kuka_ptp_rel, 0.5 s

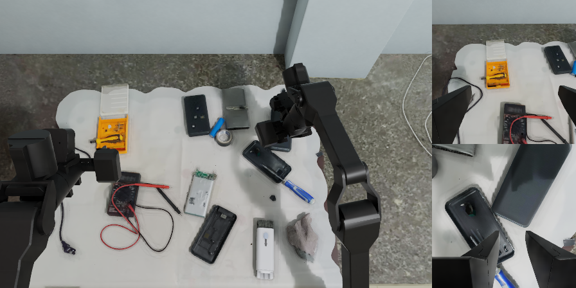R joints 11 136 128 -74 -2 -6, 485 -180 97, 14 7 -99, 30 -95 -3, 26. L joints 1 68 73 -44 0 1, 350 284 293, 77 1 -63, 0 -100 -1, 86. Camera 44 8 924, 45 0 -89, 0 -100 0

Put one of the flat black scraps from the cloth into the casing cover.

R: PTP_REL {A1 -1.98, A2 -1.54, A3 0.53, A4 -1.03, A5 0.52, A6 2.26}
R: GRIP(26.9)
L: GRIP(86.0)
